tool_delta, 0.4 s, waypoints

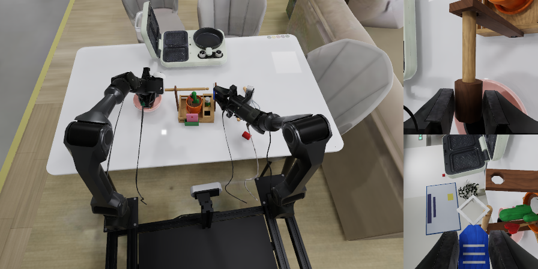R 57 704 592, -70 9 70, -1 99 -14, 24. L -198 737 638, 27 80 54, -2 56 -83, 24. Camera 885, -1 87 50, 100 1 0

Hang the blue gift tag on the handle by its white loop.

R509515514500500499493 L501501496500494497489
